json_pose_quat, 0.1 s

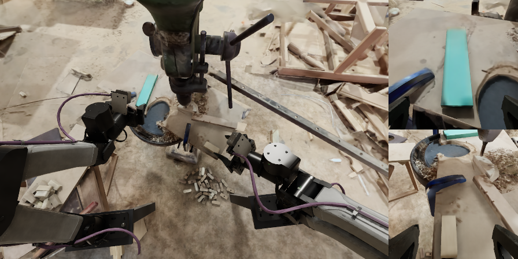R 207 -120 98, 60 65 -46, 76 -65 7, 64. L 413 194 69, 85 -28 -45, -31 -95 -1, 83. Camera 86 -7 614, 34 -4 -94, -10 -100 1
{"right": {"position": [0.207, -0.120, 0.098], "rotation": [0.190, -0.767, -0.373, -0.486], "gripper": 0.064}, "left": {"position": [0.413, 0.194, 0.069], "rotation": [0.078, 0.840, -0.139, 0.519], "gripper": 0.083}}

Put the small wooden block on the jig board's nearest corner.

{"right": {"position": [0.200, -0.126, 0.082], "rotation": [0.185, -0.786, -0.377, -0.454], "gripper": 0.065}}
